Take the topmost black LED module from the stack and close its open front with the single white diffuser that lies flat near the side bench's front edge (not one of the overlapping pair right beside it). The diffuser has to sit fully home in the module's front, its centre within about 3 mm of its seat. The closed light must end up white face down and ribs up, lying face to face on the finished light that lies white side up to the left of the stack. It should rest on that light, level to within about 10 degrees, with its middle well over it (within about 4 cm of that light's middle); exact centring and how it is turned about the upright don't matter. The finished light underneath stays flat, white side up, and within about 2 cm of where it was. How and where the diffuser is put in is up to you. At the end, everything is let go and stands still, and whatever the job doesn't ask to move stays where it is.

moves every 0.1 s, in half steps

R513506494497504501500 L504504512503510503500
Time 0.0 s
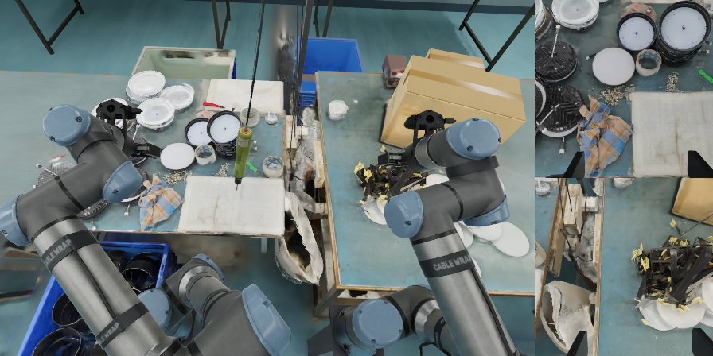C556 R595667373502588547600499499087 L413669378502588547600499497088

R524512487496508501500 L507506523504518506500
R558530467489522502500 L517516555512546513494
R587544450483532505500 L525524581518568521494
R619560431477544505500 L535530605522590527489
R638570419475550506500 L540534622527604531490
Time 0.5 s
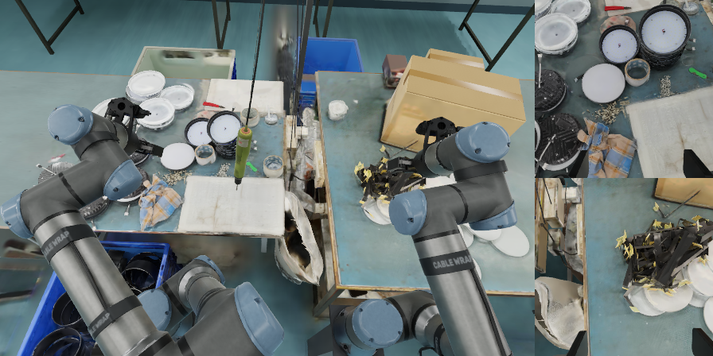C556 R605672368506591541599499487087 L415672387508585552596508472082

R652576411470556507500 L545538632531612534491
R657580406470558507500 L547540639531616534491
R660582405470558508500 L548542642532620535491
R662582404470560508500 L548542642532620535491
R662582404470560508500 L548540642534620535490
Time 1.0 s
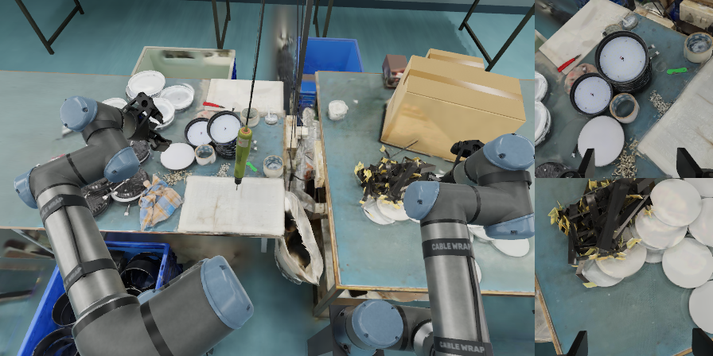C556 R629683354513596524591498458087 L422678408527580554560530426070

R662582404468560508500 L546540641534620535490
R661582401468560508500 L546540641534620535490
R661580401468558508500 L546540641534622535491
R661578403470558507500 L546542641534622537490
R660578405470558507500 L547542639532622536491
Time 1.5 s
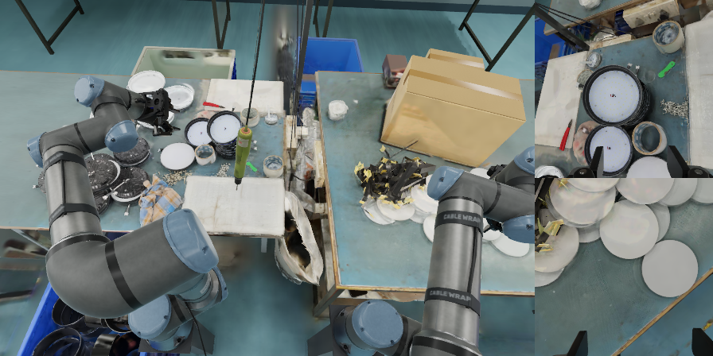C556 R653696340513599503574492433087 L429683429544578545499551414058

R644570415473552505500 L547542639532620536490
R630562424477548507500 L547544639532620535490
R601548440482536504500 L547544639532620535490
R575536454486528504500 L545544638532620535491
R548522470491518501500 L543540627529610531492
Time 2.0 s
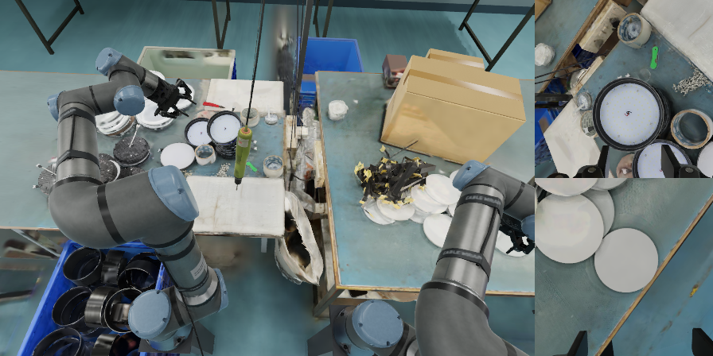C556 R671705329509599489557486419087 L435690450552581527441557443046

R529512483496510501500 L538538615526600528493
R515506493497506501500 L531530589520578522500
R508502496 L523524567515560518500
R504500499 L515516543509538511500
L508510526506524506500
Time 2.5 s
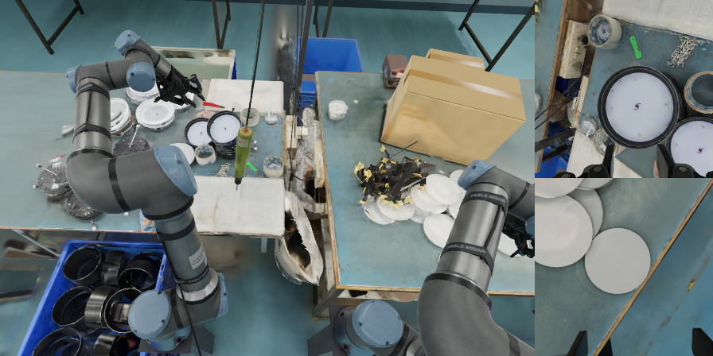C556 R673706328508599487554484417087 L439694463551585515419553476041

L506506515503512503500
L502502507502506501500
hold
hold
hold
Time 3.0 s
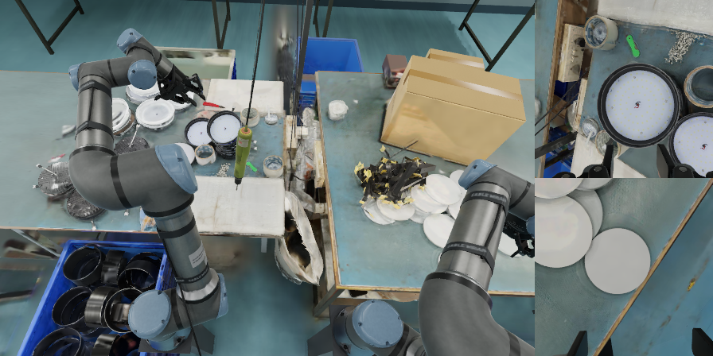C556 R674706328508599487554485417087 L440694464551585514418553480041

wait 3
R499514502500498500500 L501512498
R501528504500496500500 L501524498
R501568509500490500500 L499556496
R504604514500484500500 L498586493
R504640518500478500500 L497612490500500500496
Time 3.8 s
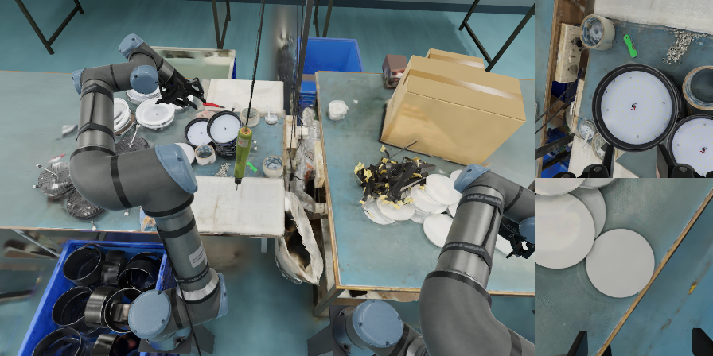C556 R674712329509599488557485419087 L440700464551585514418553480041

R505664523500474500500 L496632488
R504680525498472499500 L494642487498500499494
R504688525498472499500 L494650487
R504690525498472499500 L496638488
R505690523500472500500 L495626490
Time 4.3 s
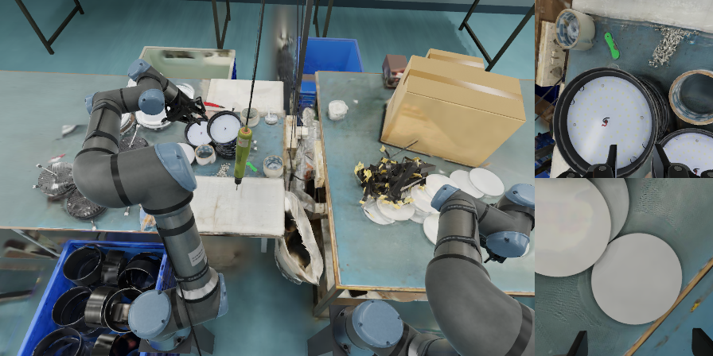C556 R675739333511599489567484428087 L439720462551585514418553480035

R504670520500474500500 L497598490
R502652518500478500500 L496574492
R500618513500482500500 L498548495
R499588508500486500500 L499530497
R499558504500492500500 L499516497
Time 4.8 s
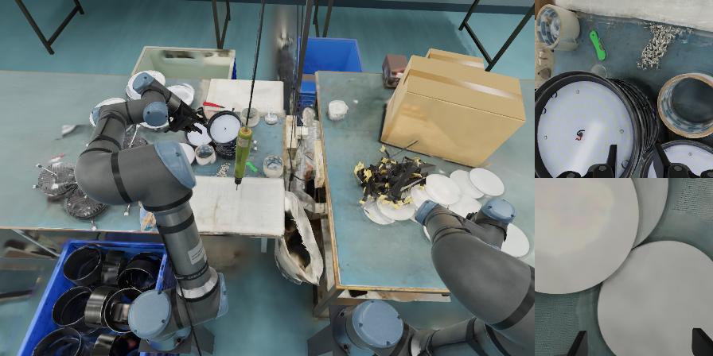C556 R675760336512599490575485435087 L439731461551585514418553480035

R499534502 L499510497
R500520500 L499506497
R500510500 L498504499
R500506500
hold
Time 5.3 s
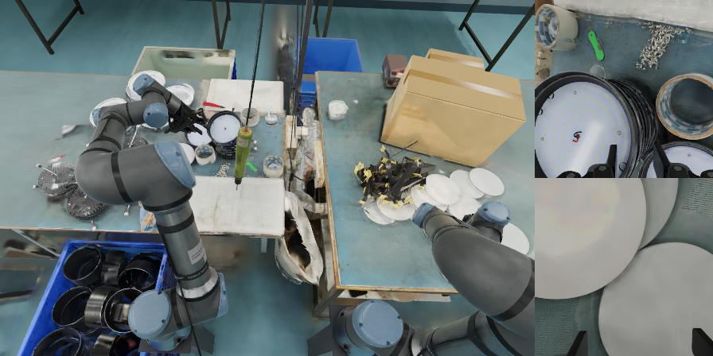C556 R675763336512599490576485436087 L439732461551585514418553480035

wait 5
R500504500 L502502501
R500508500 L504506501
R504520501 L510514501
R506530502 L516522503
R506536502 L520530505499502502500
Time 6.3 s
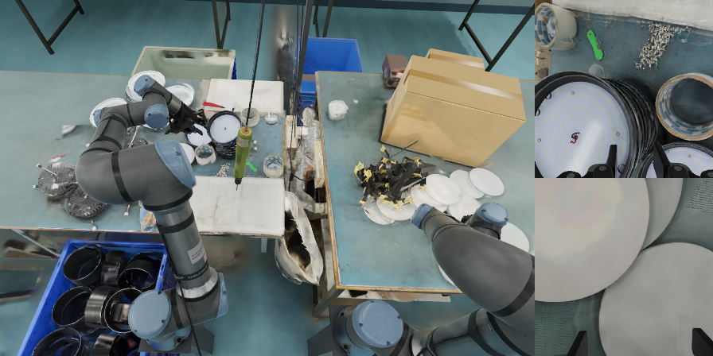C556 R676765336512599490576485437087 L440733461551585514418553480035

R506538500 L523534506
R506528500 L520532505
R504520499 L518526504
R511512493 L512518502500500500465
R517506487 L508512501500500500465
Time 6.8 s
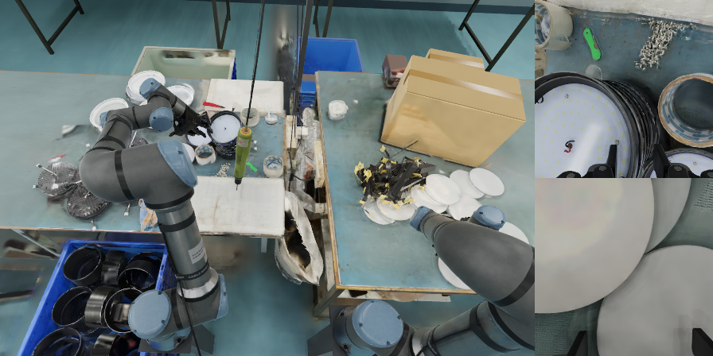C556 R676769336512599490576485437087 L442737462551585513417552480035

R530502474 L504506499500500500465
R542500466 L504504499
R552498459 L503502499500500500480
R558498455 L502502501500500500492
R563498452 L501498498500500500492
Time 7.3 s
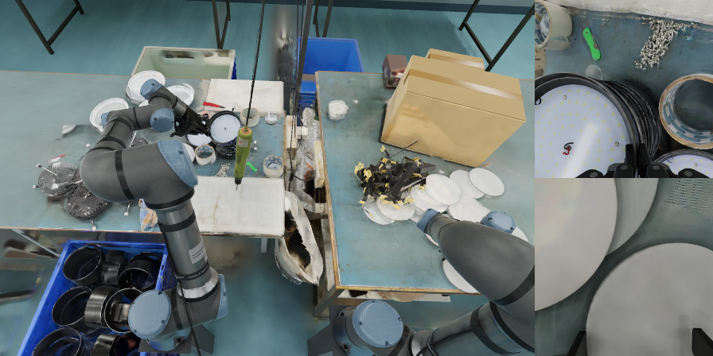C556 R682769331512599490576485437087 L443738462551585513417552480008

R563498452 L501494498498500499492
R563498452 L498484495
R563498452 L496474492
R552498461 L494458492
R540498470 L493444491
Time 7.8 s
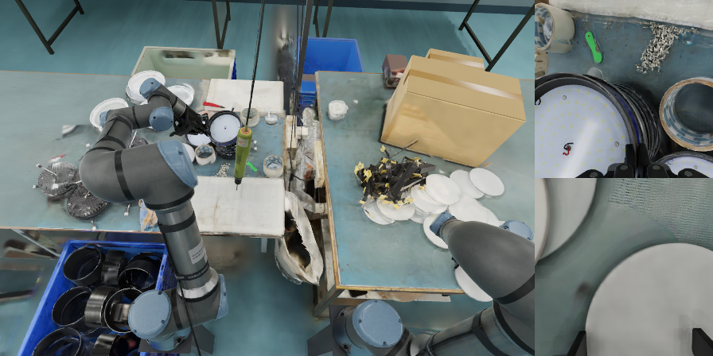C556 R691769324512599490576485437087 L442736461551585512417553480008

R526490481 L494434494
R516482491 L494424494
R511468493501502503500 L495424496
R507456492505502504500 L497424497
R521448469522514516491 L496436499
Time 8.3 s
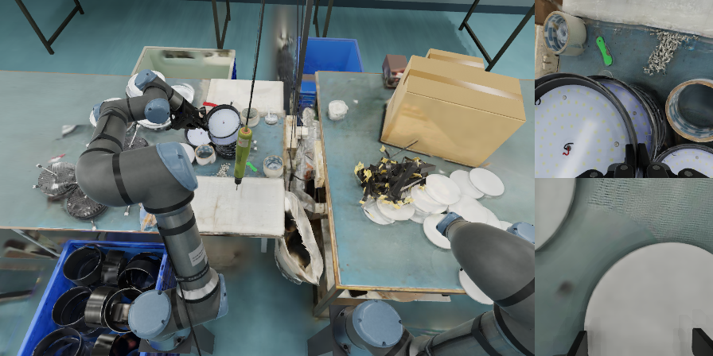C556 R693767321511599490576486436087 L442726460551585512417553480008

R533448448537524528491 L498448499
R548450422555536542482 L498462499
R559450404567544551482 L498474499
R565454391575548558478 L497482501
R569456386581550560481 L497488501
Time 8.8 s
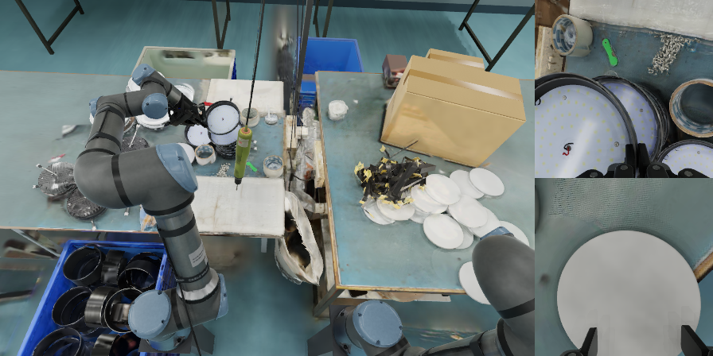C556 R700760310489598517562521425070 L442722460551585512417553480008

R567466392585546561479 L497490501
R563474399589544561482 L499492502
R554490413594536558481 L499496502
R545504425597528555484
R538512439593522549485
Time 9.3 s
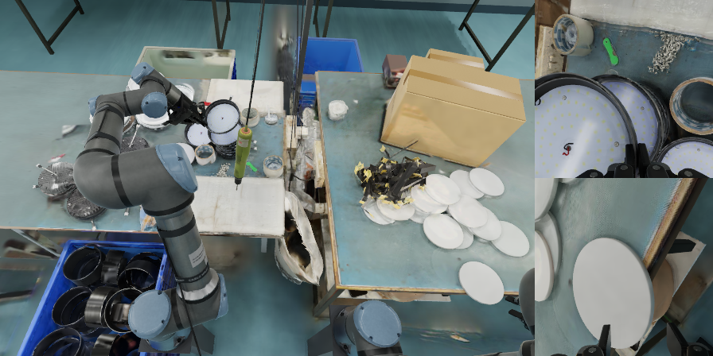C556 R707758296468572562533570436049 L441721460551585512417552480008

R532518450587518543488
R526516462567514532491
R520514473551510524494
R515508482533508514500
R510504489520504509500
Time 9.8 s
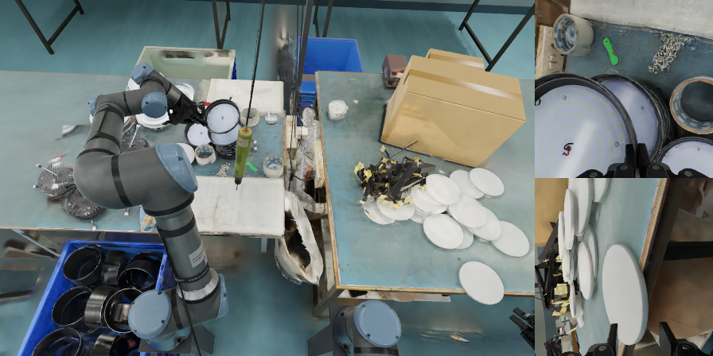C556 R710760291463541583516591462038 L441721460551585513417553480008

R506502494511502504500
R506500496
R503500497
hold
hold
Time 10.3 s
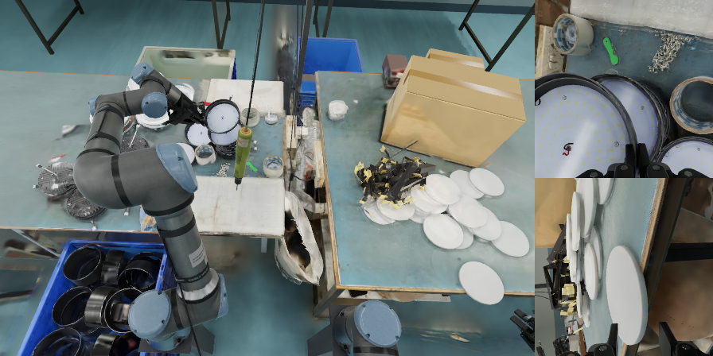C556 R711761290463537585515593466038 L441721460551585513417553480008

hold
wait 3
R499504504504500501500 L513500494499500502492
R498506506508500503500 L524500487497502503492
R496516511520500509500 L556504473491506507492
R492524516533500516500 L586504460487512512492
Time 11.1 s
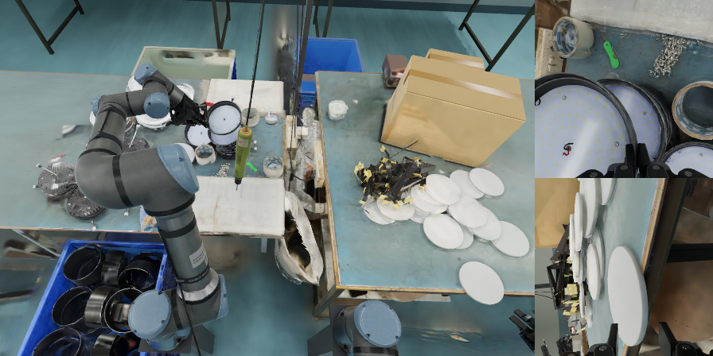C556 R711761291462533586513594469038 L444722459550586511416551480008

R491534520544500520500 L615506445482516515492
R490538524552502522500 L632508436479518518492
R488538528550502521500 L643508431477520517492
R487534531544502520500 L650508429476520519492
R486524535531502513500 L648512428476520519492
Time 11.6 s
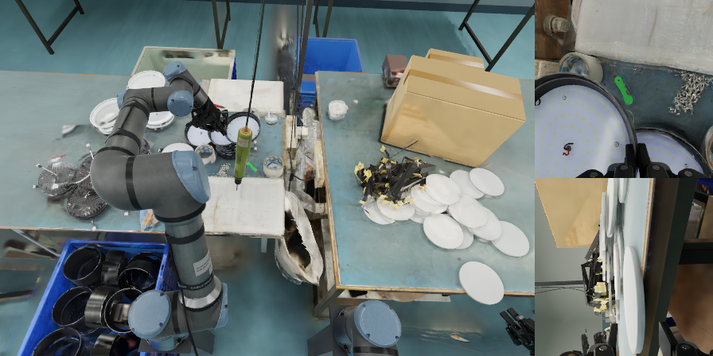C556 R709767294460508591503600493038 L464723449543590496411542483008

R484516541520500509500 L647518430476518519492
R482508545513500506500 L632536436480516516492
R482504547508500503500 L620552440483514513492
R484502541 L600578450488510511492
R484502533 L585600457491506507492
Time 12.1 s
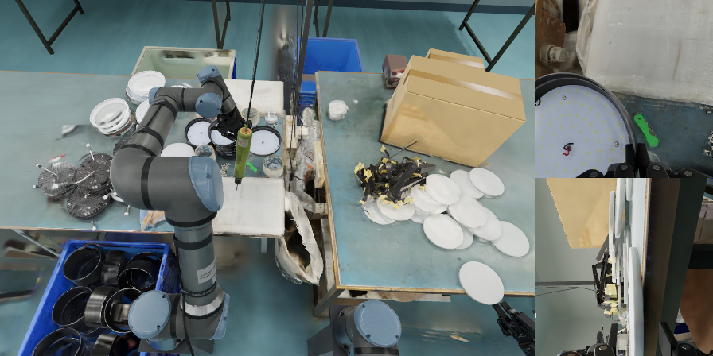C556 R707768301460500592500600500038 L483730440535592484407533486008

R488500521 L567614464494504504492
R493498514 L555620468
R495496509500500500461 L543610475
R498496506498500499461 L532598481
R499498504498500499461 L521578488
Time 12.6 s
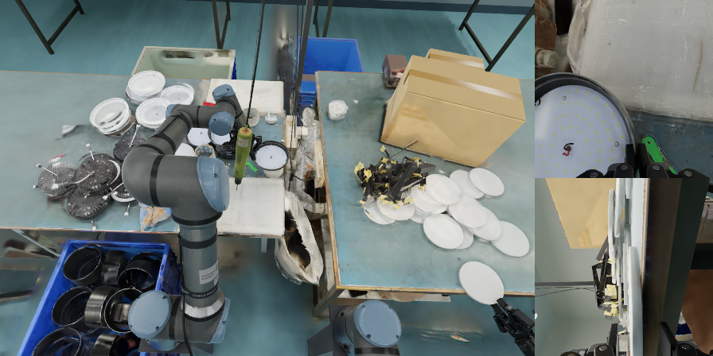C556 R706768303461500592500600500033 L491746436533592481406531487008

L513562492
R499498502500500500471 L508544496
R500498500500500500486 L503532497
R500498500500500500491 L503520499
R500498500500500500491 L502510501
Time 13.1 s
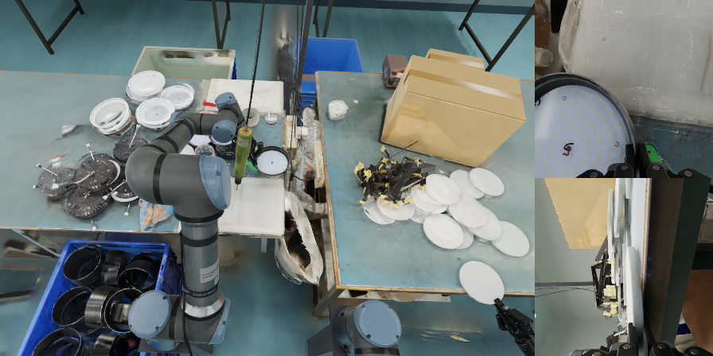C556 R706768303461500592500600500008 L493753435533592481406531487008

R500500500500500500491 L502506501
hold
hold
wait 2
R501492498 L500502500500500500522
R501484498 L500502500500500500522
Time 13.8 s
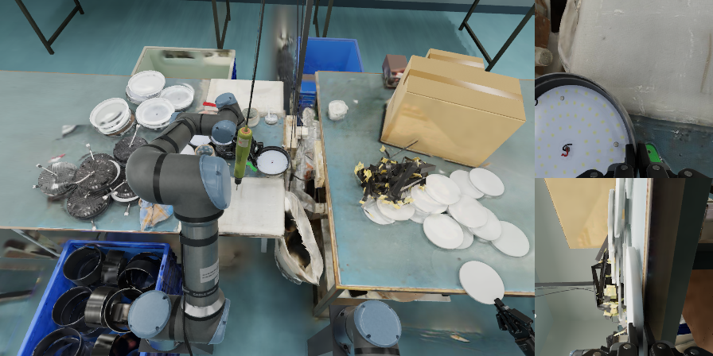C556 R706768303461500592500600500008 L493753435533592481406531487008

R501460496 L500502500500500500522
R502438494 L500502500500500500522
R490416503493500495491 L497494501500500500511
R480400514487498494491 L495486502
R454384541473498486491 L490468505503500499500
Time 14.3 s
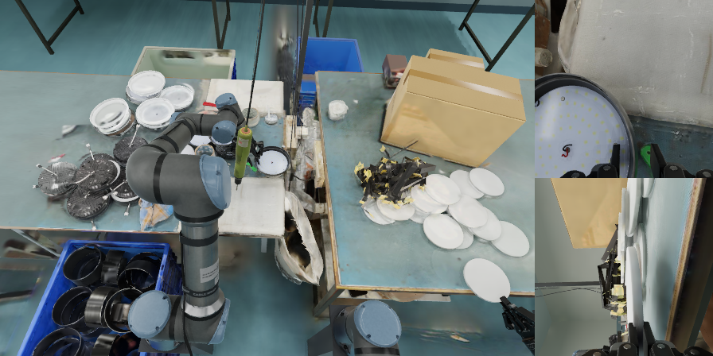C556 R705759303460503592501600497008 L493753435533592481406531487030

R432372567460496482491 L482448509
R412362590449496476491 L478432509510496484506
R396356606440496473491 L477422507514492471506
R386354615436496469492 L477420500523486451515
R380352621433498468491 L477420494529482436514
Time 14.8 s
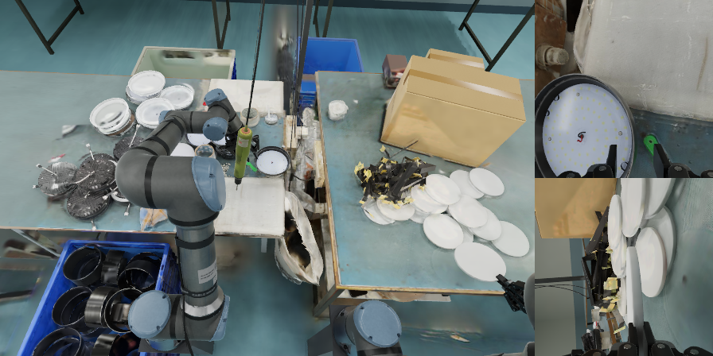C556 R692738317459532586513595471008 L490744435544589487410542486036

R375356622435498467491 L476420490534478425517
R371362622439498468492 L477420488536478419517
R359382620450498474492 L479424488537478424514
R349400617460496480492 L479430488533480429513
R331426615475496487492 L482444490527484446508
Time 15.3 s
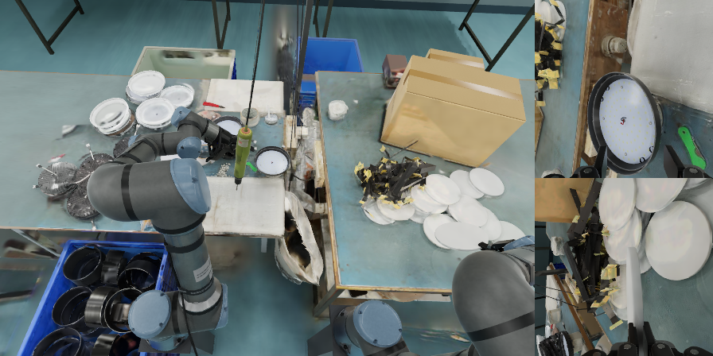C556 R672718336464561571527579445008 L487734434575566507435575487055

R317446612487494494492 L486456493521488459507
R305462610497494497492 L491470495514492473500
R299472610502492501492 L494482498510496484500
R295478609506492502492 L496488499505498491500
R293480608508492503492 L498492499
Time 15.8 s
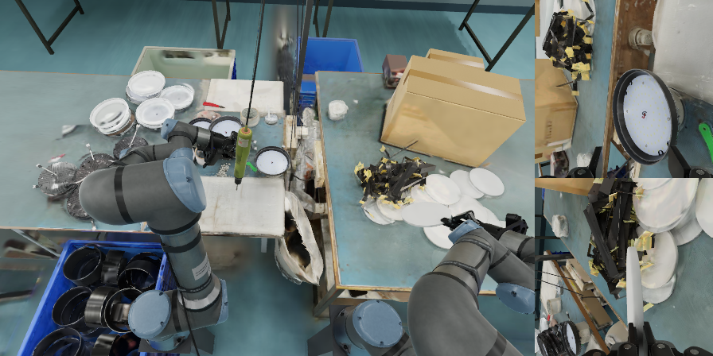C556 R643712353463564567530577444008 L485730433583553515447585490060

R291480607507492505492 L498494499
R291480607509492505492 L500496500
R291480607509492505492
R291480607509492505492
R291486607511492506492
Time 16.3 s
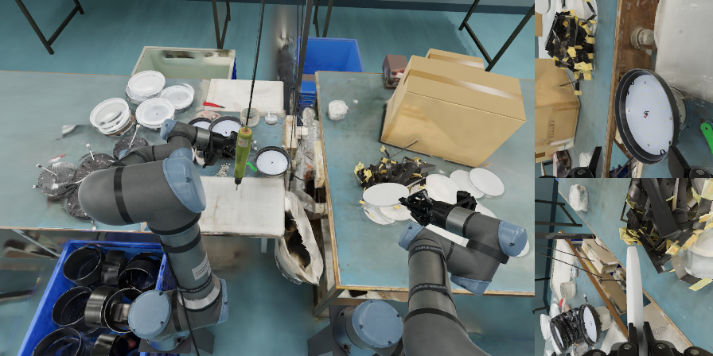C556 R612710370458561568531580448008 L485729433584553515448585491060

R292490606512492508492
R294502604515492512492
R298512601519492513492
R301526598522492516492
R302536594525492519492
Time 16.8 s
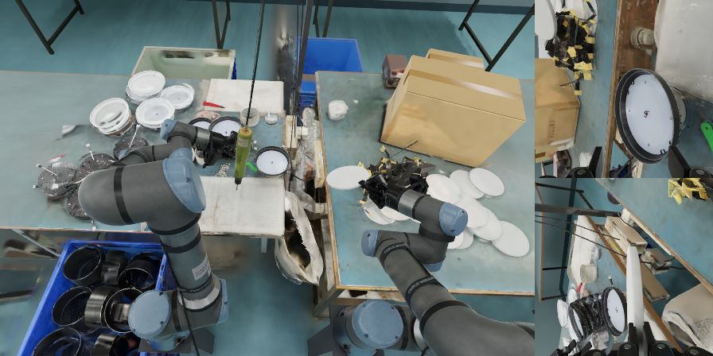C556 R581710386453553571530585457008 L485729433584553515448585491060

R305544593527492520492
R305550591528492522491
R306552589528492522491
R309554588528492522491
R324550579525492519491
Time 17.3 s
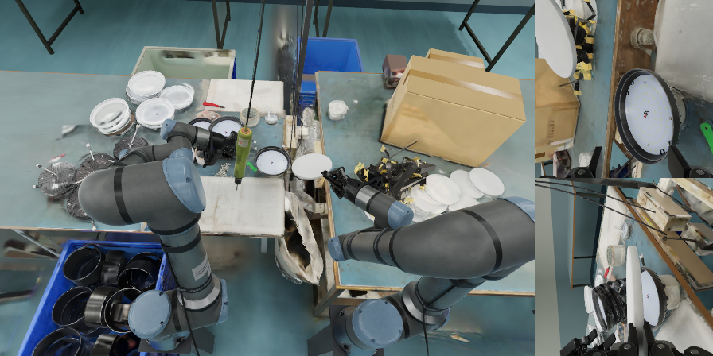C556 R552718401445537575522593471008 L485729433584553515448585491060

R341546574523492519491
R377536557518494515491
R405528543515496512491
R440520528510498508491
R465512515505498504491
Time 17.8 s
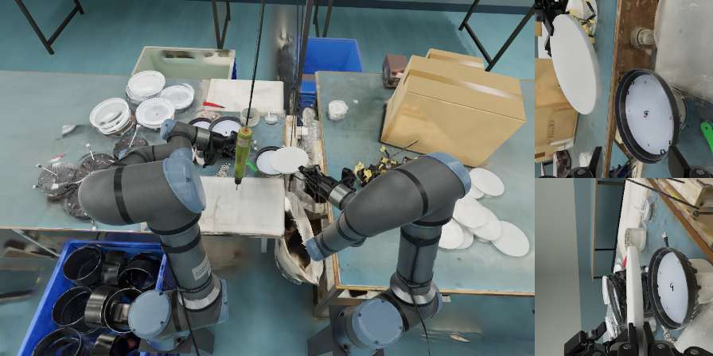C556 R535723409440525576516597480008 L485729433584553515448585491060

R482506509
R492504506
R495502502
hold
hold
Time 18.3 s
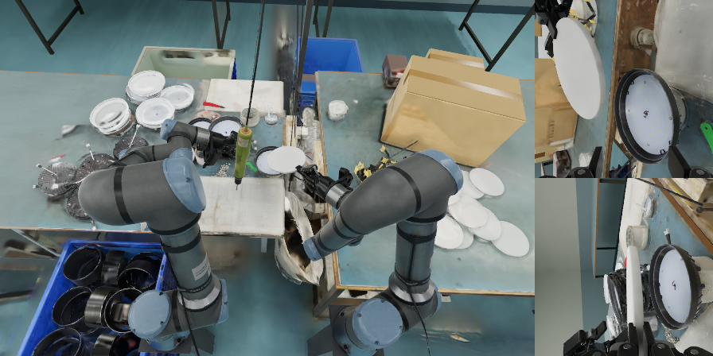C556 R533723410440525576515597481008 L485729433584553515448585491060

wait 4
R498504506
R494510513
R480526527
R468538542
R458552555502500501491
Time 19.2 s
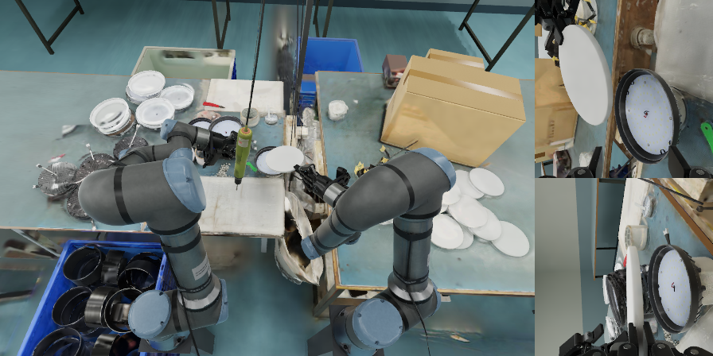C556 R531726413440525576515597481008 L485729433584553515448585491060

R450560565
R449564567
R449566567
R458562553
R467558541
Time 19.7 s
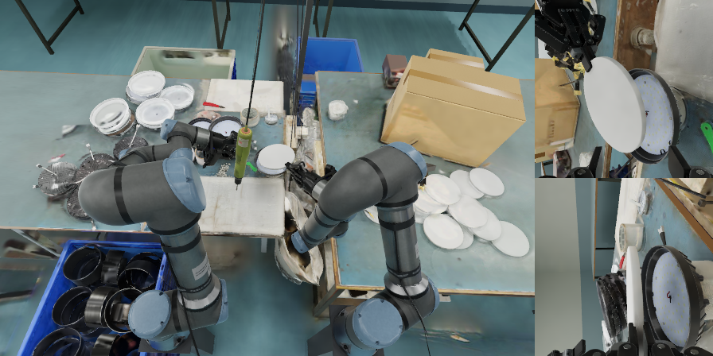C556 R523735422440524576515597481008 L485729433584553515448585491060

R478552526
R488546517
R492534510
R495522509
R492514510
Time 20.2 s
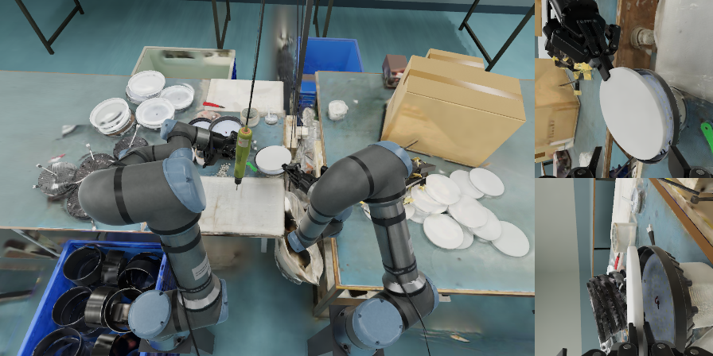C556 R521741425440524576515597481008 L485729433584553515448585491060

R488508515
R488504515
R488502515
R492500510499500502514
R494500506
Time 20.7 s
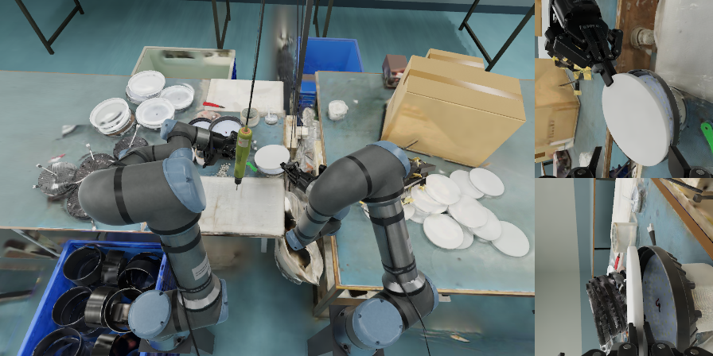C556 R520742427440524576515597482008 L485729433584553515448585491060

R497498503500500500507
R497494501500500500507
R497494501495500496511
R497492501492500493500
R497492503485500488512
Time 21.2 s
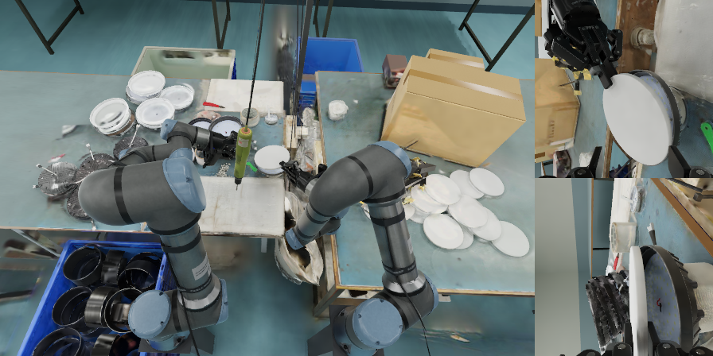C556 R519741428440525576516597480017 L485729433584553515448585491060

R497496503479500482515
R497500503472500478517
R496502505467500474514
R496504505464500470515
R497504503462500470512
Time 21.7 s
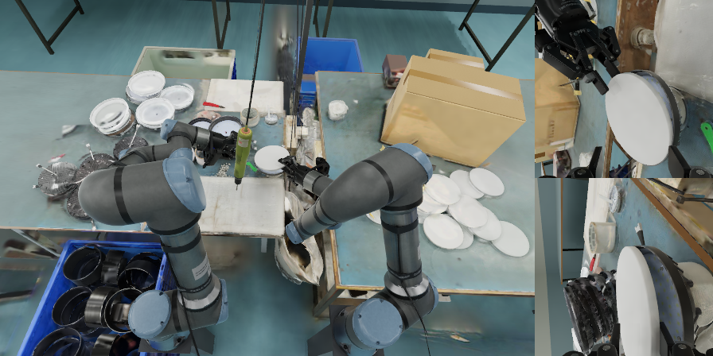C556 R519742429444543571526590466035 L485729433584553515448585491060

R497504503461500467511
R496504505461500467509
R496506505459500467508
R497506503457500466506
R497506503459500467507
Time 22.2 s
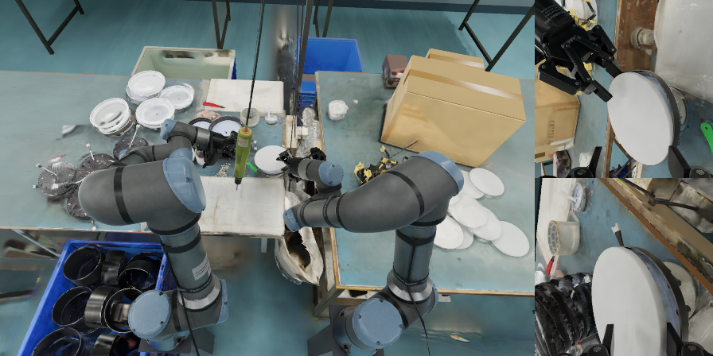C556 R518743430454566559541575448046 L485729433584553515448585491060

R497504501459500467505
R501502498465500473500
R501500496472500478500
R505498493482498485500
R508496490490498492500
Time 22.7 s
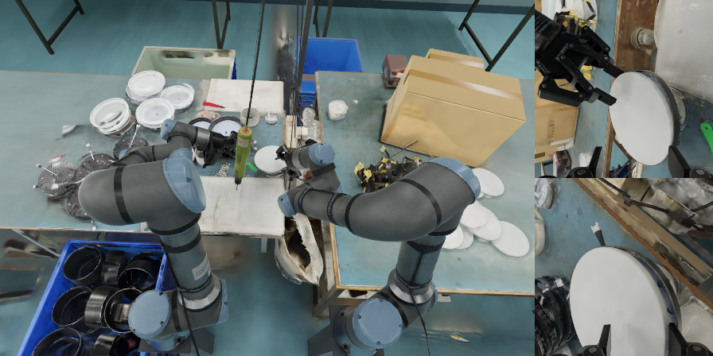C556 R518744430464581546550559436050 L485729433584553515448585491060

R508494488495498496500
R511494487
R511490487
R511486487
R510476489
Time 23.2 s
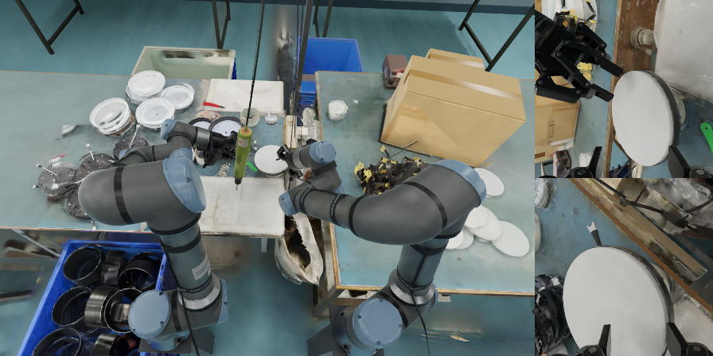C556 R519743428464582545551557436050 L485729433584553515448585491060

R508468490
R506470494
R505472493
R503480497
R503484499
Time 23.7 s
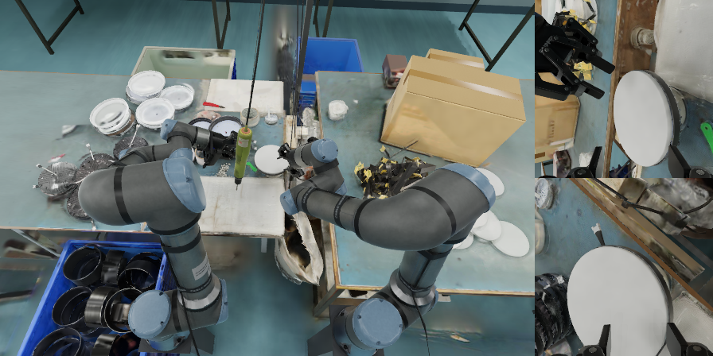C556 R520739427464582545551557436050 L485729433584553515448585491060

R502490501
R502494501
R500494500
R500496500
hold
hold
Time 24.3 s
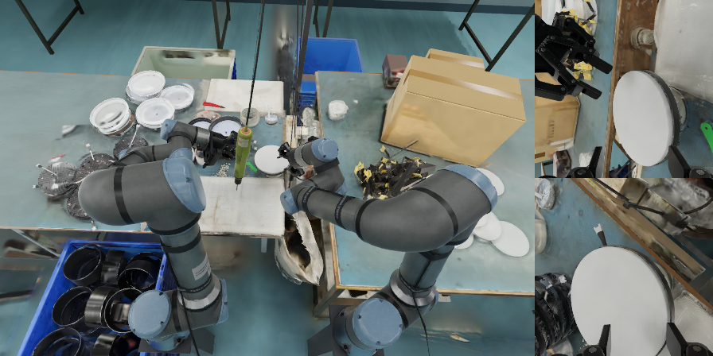C556 R520738427464582545551557436050 L485729433584553515448585491060

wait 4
R495502507
R489502513
R473504535
R458508553
R442510571
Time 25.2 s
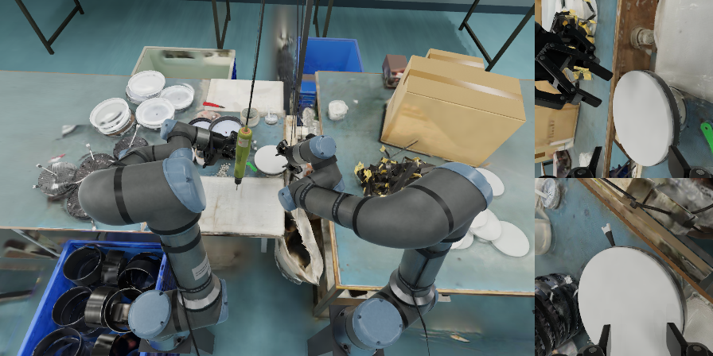C556 R517738431464582545551558436050 L485729433584553515448585491060

R431512582
R434516581
R438520576
R452526558
R465532541
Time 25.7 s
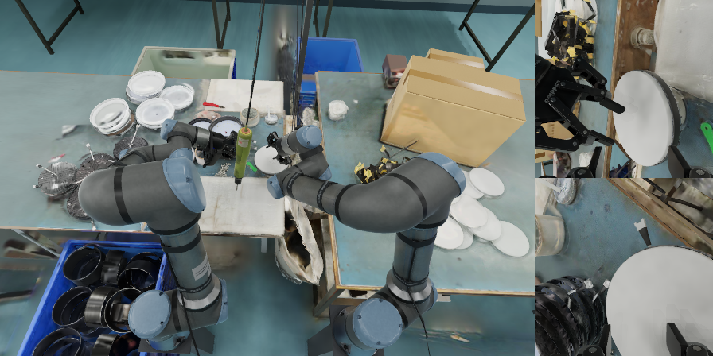C556 R508740442464582545551558436050 L485729433584553515448585491060

R479532524
R487530514
R493524508
R496520505
R497514501
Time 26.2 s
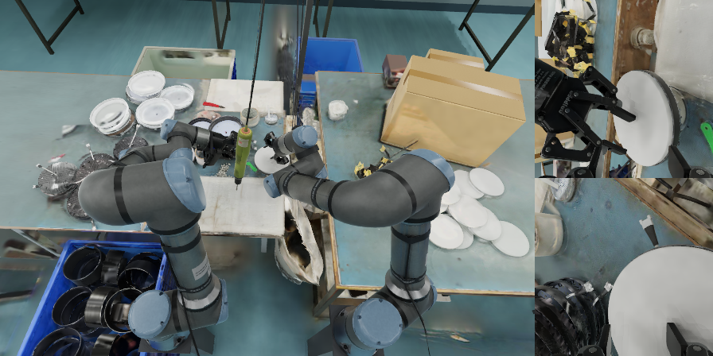C556 R506743444464582545551558436050 L485729433584553515448585491060

R497510501
R498508499
R500506500
R500506500
R500506500
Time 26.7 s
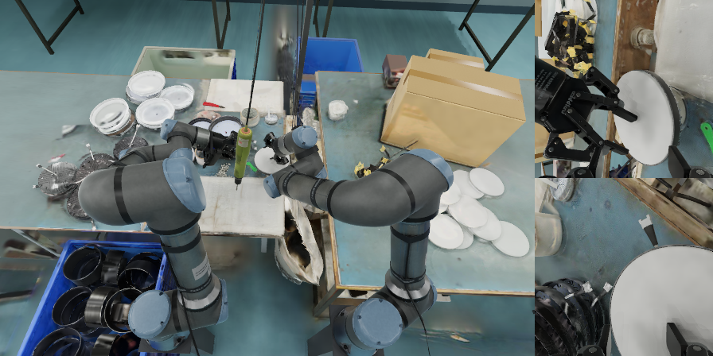C556 R506744444464582545551557436050 L485729433584553515448585491060

R500504500
hold
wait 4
R500488500 L502512501501500496500
R500478500 L506524502501500492500
R512456483500500500506 L513558505503500478500
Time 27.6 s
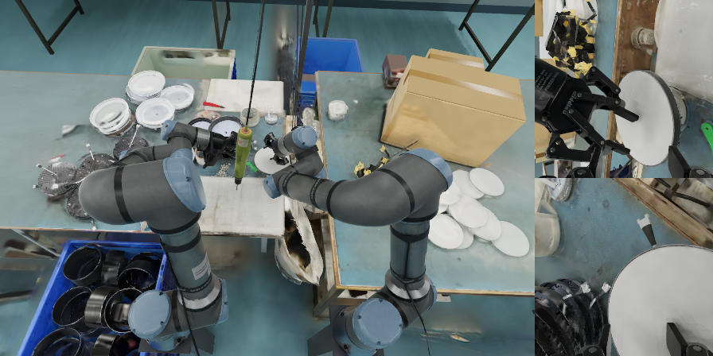C556 R506744444464582545551557436050 L486730433584552515449586491060

R523436470500500500506 L521590507505500468500
R542420445500500500514 L528612510507500460500
R560412424500500500514 L533624509509500456500
R572406409500500500519 L541608510507500462500
R579404400500500500516 L545588509506500470500
